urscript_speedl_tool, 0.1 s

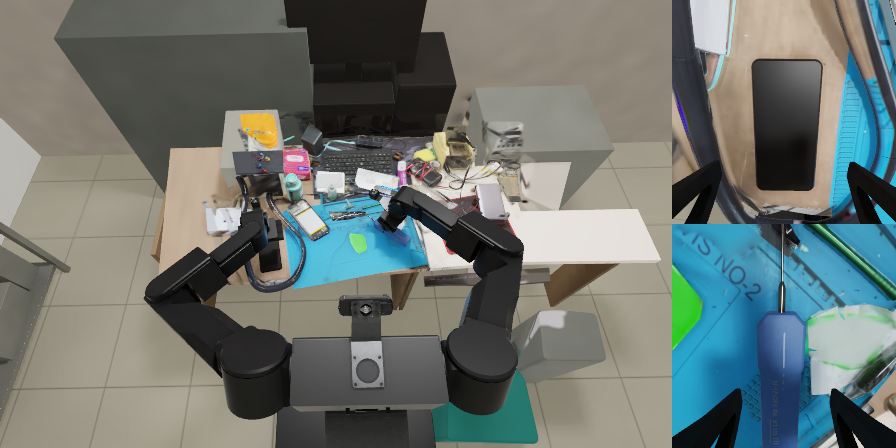R 164 1147 654, -12 99 11, 61 -1 79, 61. L -252 1120 580, -3 99 17, 98 0 19, 88. Camera 1207, -2 87 49, 100 2 0

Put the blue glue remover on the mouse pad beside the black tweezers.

speedl(in_tool([-0.006, 0.001, 0.026, 0.02, -0.02, 0.00]), a=5) # right
rq_move(97) # right
speedl(in_tool([0.000, 0.000, 0.000, 0.00, 0.00, 0.00]), a=5) # left
rq_move(31) # left
